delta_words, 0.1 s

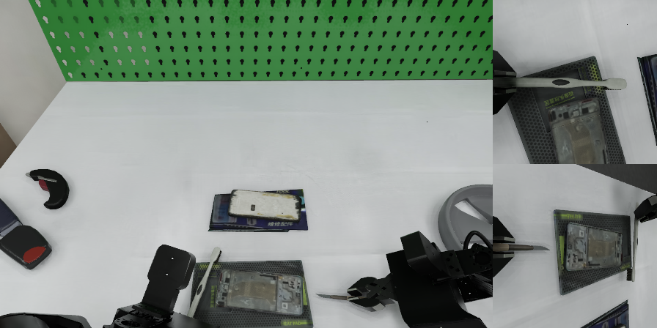R 206 559 217, -76 65 7, 9 0 100, 9. L -100 546 163, 14 89 44, 95 0 -30, 10. Camera 580, 0 71 71, 100 -1 0

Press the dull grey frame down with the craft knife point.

R right 0 tipaway 0 open 25 L left 3 down 5 near 3 tipnear 1 tipleft 1 open 19
